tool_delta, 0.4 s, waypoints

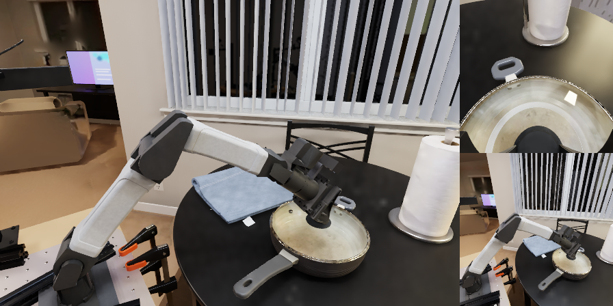R 242 445 591, 73 62 28, 35 1 -94, 49. Camera 563, 0 40 92, 100 1 0

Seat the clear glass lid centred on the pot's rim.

R510501500500501500456
